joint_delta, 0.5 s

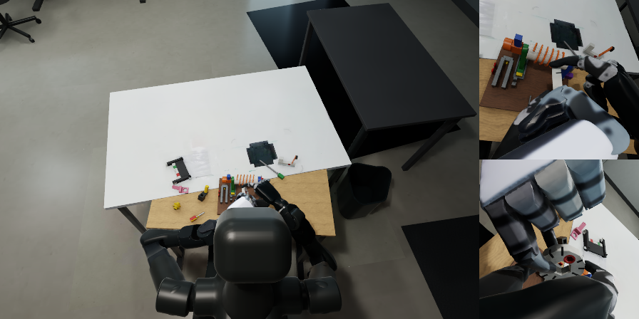R joints -26 -18 22 -29 -32 16 29, 402 -5 198, 6 84 -54, 71 35 61, 51, tips -23 97 167, -25 167 181, -27 98 112, -47 103 114, -64 103 107. L joints -43 33 -59 -40 106 1 -32, 386 -7 204, 70 -22 -68, 7 -92 38, 24, tips 47 111 158, 49 159 162, 42 111 103, 62 113 95, 77 117 89. Camera -90 27 1272, 52 -1 -85, -1 -100 0

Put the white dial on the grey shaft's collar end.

R500500500500500500500451t500500500i500501500m500500500 L491500503439490482435506t500500500i500499500
